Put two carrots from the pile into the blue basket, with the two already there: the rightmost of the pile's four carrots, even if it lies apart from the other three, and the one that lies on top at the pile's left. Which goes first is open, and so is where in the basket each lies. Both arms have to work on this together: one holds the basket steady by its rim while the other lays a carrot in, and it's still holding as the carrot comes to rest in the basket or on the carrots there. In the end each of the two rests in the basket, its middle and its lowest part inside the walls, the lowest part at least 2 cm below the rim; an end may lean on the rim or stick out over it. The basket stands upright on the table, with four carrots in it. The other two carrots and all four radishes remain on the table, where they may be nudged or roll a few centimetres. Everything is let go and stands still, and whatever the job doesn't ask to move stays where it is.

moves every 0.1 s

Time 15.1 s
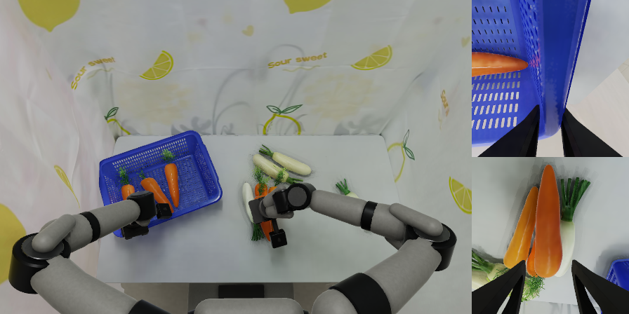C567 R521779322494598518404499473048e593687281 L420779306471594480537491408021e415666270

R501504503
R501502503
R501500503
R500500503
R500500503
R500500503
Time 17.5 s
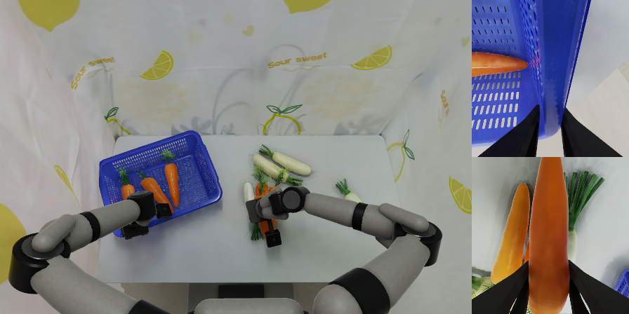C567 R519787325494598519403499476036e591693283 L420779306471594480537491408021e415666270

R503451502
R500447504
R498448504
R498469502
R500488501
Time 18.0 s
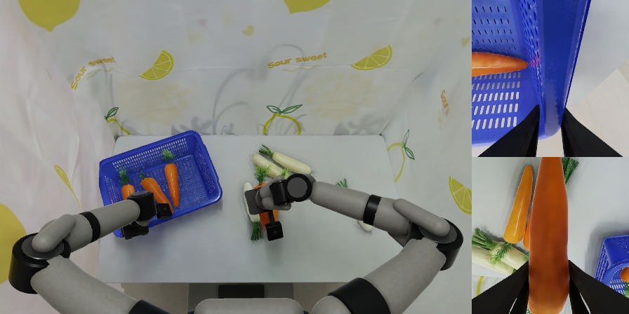C567 R517767326494598521403499476036e592681281 L420779306471594480537491408021e415666270

R502499498
R503500498
R502499498
R502499498
R501499498
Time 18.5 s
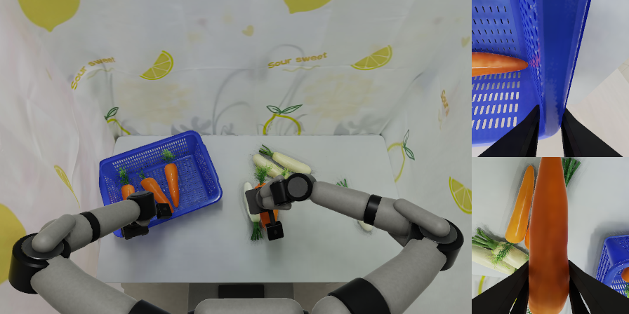C567 R518767326494598521403499476036e592681281 L420779306471594480537491408021e415666270

hold
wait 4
R488498507
R476496513
R468497518499500500490
R468498519
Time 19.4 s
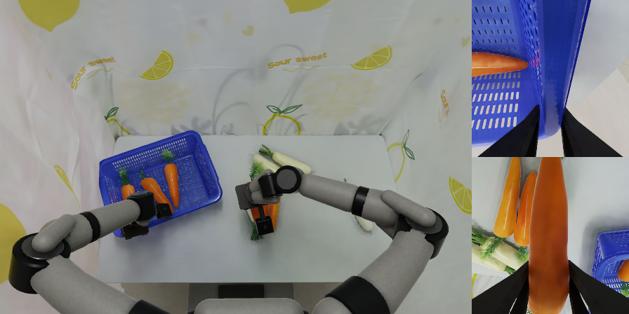C567 R510766330496598519403500477036e587683287 L420779306471594480537491408021e415666270

R469500518
R468501515
R468501516
R468501517499500500490
R468501516
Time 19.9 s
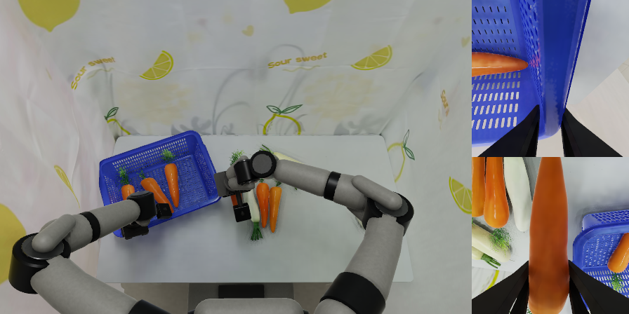C567 R497766338497598518403501477036e576688296 L420779306471594480537491408021e415666270

R467500516
R467500515499500500490
R467501516
R467501515
R467501514499500500490
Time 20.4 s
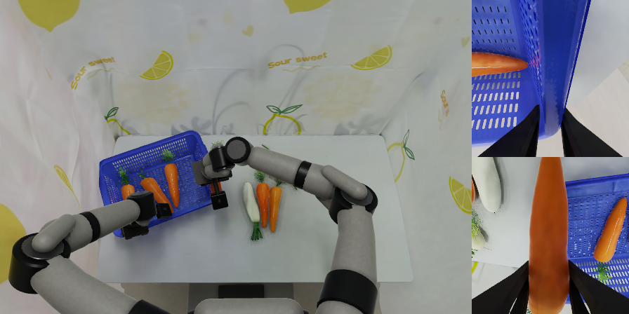C567 R481766347497599517403502477036e558693303 L420779306471594480537491408021e415666270

R468500516
R467500516499500500490
R467501516
R468504515
R469511513
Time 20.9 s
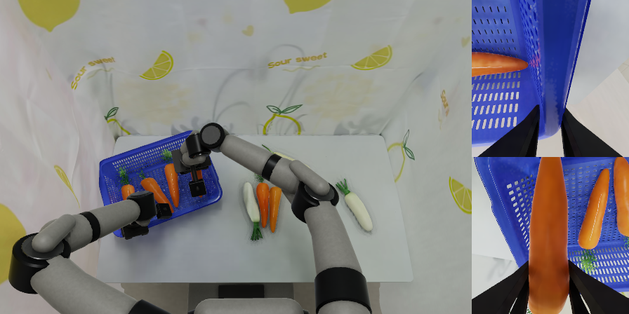C567 R466767355499599516403503477036e539695305 L420779306471594480537491408021e415666270

R471517512
R477525506
R482530502
R490534499
R495535498
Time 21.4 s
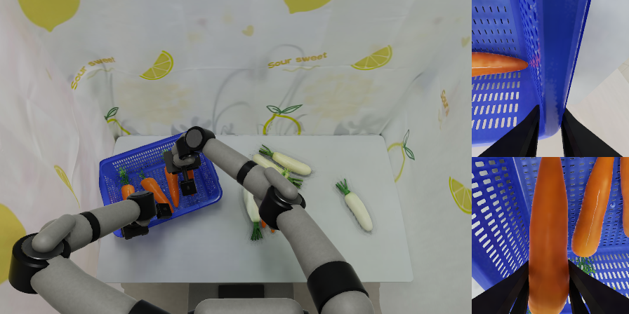C567 R460780360499599517403503477036e523700303 L420779306471594480537491408021e415666270

R496534497
R497533496
R495526495
R495520494
R495511495498500501514e499514498
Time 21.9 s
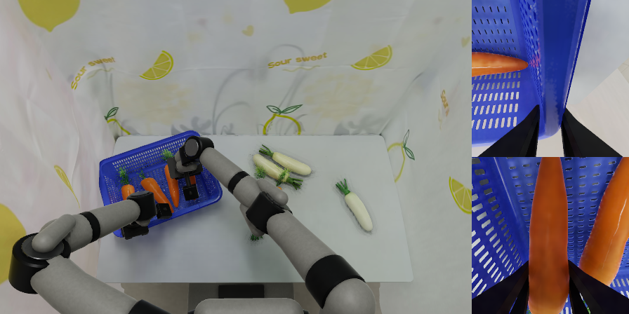C567 R460792359499599516403503477036e517705301 L420779306471594480537491408021e415666270

R496505495498500501513e501509499
R498502498500500501510
R498501499
R500499503
R501500502
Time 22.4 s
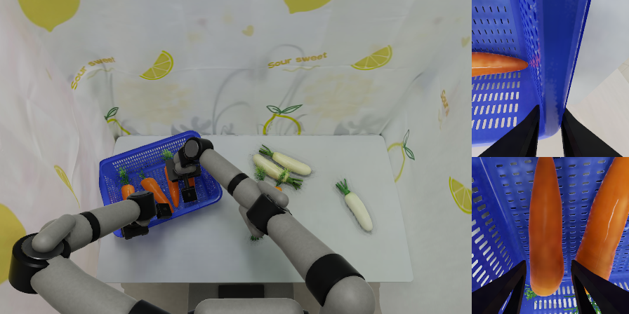C567 R458793358498599515403501476046e518707301 L420779306471594480537491408021e415666270

R500488500
R499475500
R501459505
R501453505
R506453503
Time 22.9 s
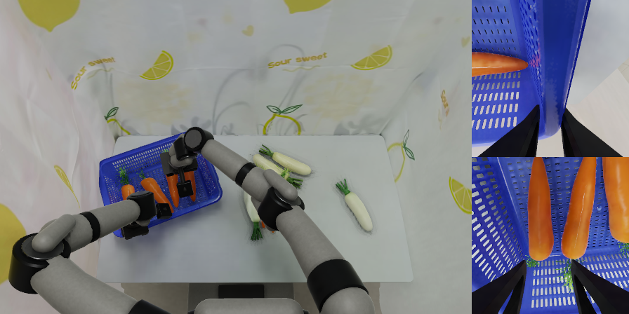C567 R457776358496599515403499476046e525700303 L420779306471594480537491408021e415666270

R509454502
R515459500
R519463498
R515481498
R509496501
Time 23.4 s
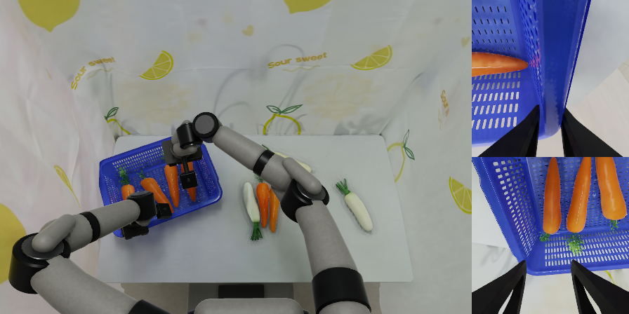C567 R462758358496599517403500477046e535693306 L420779306471594480537491408021e415666270

R504505498
R501504497
R501504497
R501503497
R500503498
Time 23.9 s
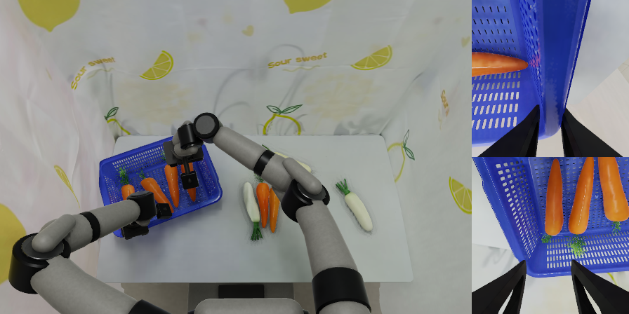C567 R462759358497599516403501477046e536694306 L420779306471594480537491408021e415666270

R500502499
hold
hold
hold
L500500500500500500526
L500500500500500500526
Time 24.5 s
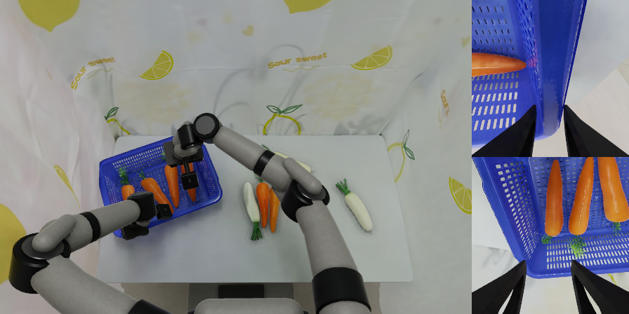C567 R462759358497599516403501477046e536694306 L420780305471593479537490408036e415666270

L500499502501501501518
L499498504
L499498503
L499499503
L500499502
L504483506
L509468508
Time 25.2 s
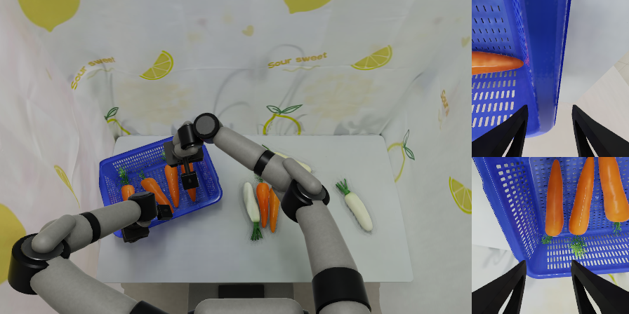C567 R463760358497599516403501477046e536694306 L421777305471593478537490408046e416664270

L514455513
L514451513
L509470509
L503489504
L500501498
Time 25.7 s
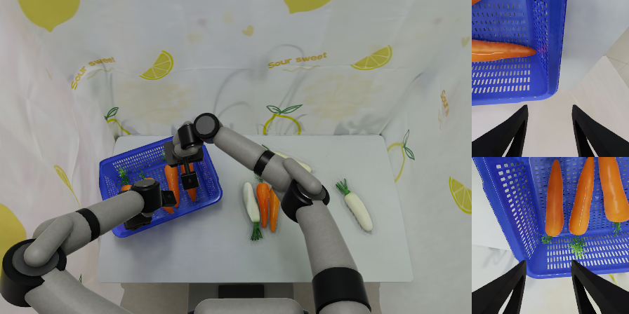C567 R463760358497599516403501477046e536694306 L426762310471594481537492407046e419655265

L500501498
L500501498
L500501498
hold
hold
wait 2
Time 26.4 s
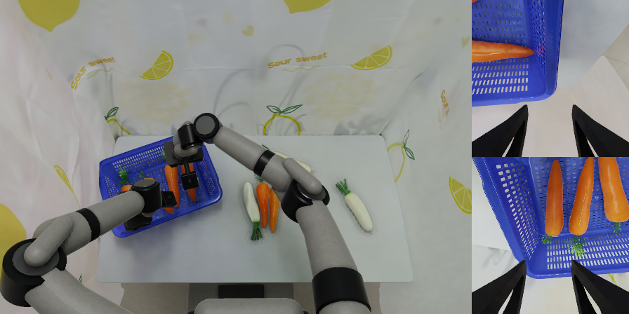C567 R463760358497599516403501477046e536694306 L426762310471594480537491407046e419655266

hold
hold
hold
hold
hold
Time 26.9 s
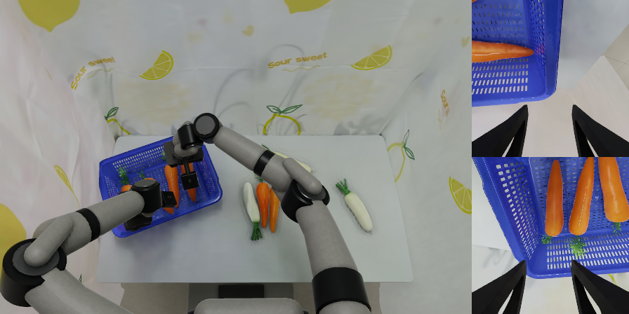C567 R463760358497599516403501477046e536694306 L426762310471593480537491407046e419655266

hold
hold
hold
hold
hold
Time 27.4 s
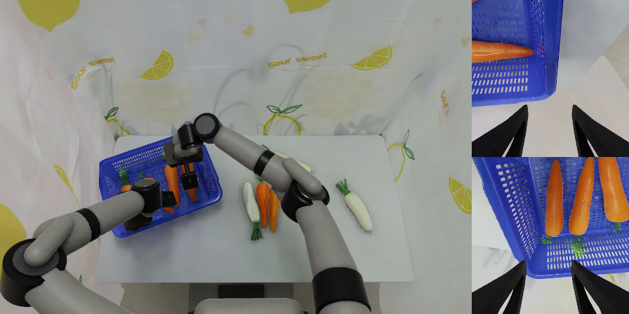C567 R463760358497599516403501477046e536694306 L426762310471593480537491407046e419655266

done
